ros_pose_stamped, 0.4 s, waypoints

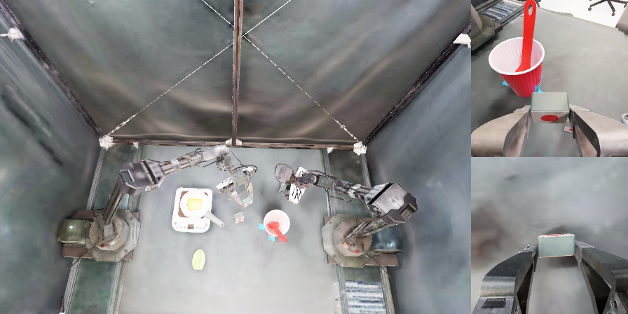R 213 -225 25, 17 43 -89, 93 -37 -1, 35. L 118 -55 141, -70 -46 -55, -53 85 -3, 36. Camera -220 5 1234, 43 -1 -90, 2 -100 2
right_pose: {position: {x: 0.2133, y: -0.2252, z: 0.0252}, orientation: {x: -0.805, y: -0.543, z: -0.196, w: 0.136}}
right_gripper: {position: 0.0348}
left_pose: {position: {x: 0.1180, y: -0.0546, z: 0.1410}, orientation: {x: 0.235, y: -0.848, z: 0.145, w: 0.452}}
left_gripper: {position: 0.0359}

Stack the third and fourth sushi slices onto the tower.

right_pose: {position: {x: 0.2134, y: -0.2251, z: 0.0253}, orientation: {x: -0.806, y: -0.542, z: -0.197, w: 0.136}}
right_gripper: {position: 0.0218}
left_pose: {position: {x: 0.0849, y: -0.0306, z: 0.1212}, orientation: {x: 0.167, y: -0.860, z: 0.083, w: 0.475}}
left_gripper: {position: 0.0225}
